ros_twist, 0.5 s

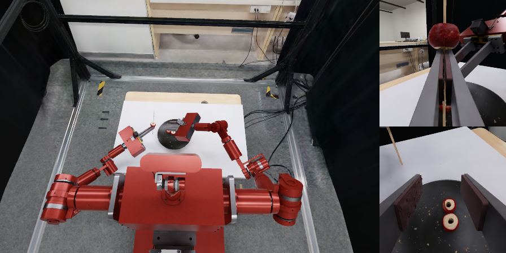R 481 63 112, 31 78 -54, 92 -38 -3, 40. L 448 159 147, 57 -80 17, -82 -58 1, 1. Camera -157 -42 1257, 49 -1 -87, 2 -100 2

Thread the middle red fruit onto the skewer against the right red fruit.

right_twist: {linear: {x: 0.025, y: -0.008, z: -0.067}, angular: {x: -0.07, y: -0.01, z: -0.06}}
right_gripper: {position: 0.041}
left_twist: {linear: {x: 0.000, y: 0.000, z: 0.000}, angular: {x: 0.00, y: 0.00, z: 0.00}}
left_gripper: {position: 0.000}
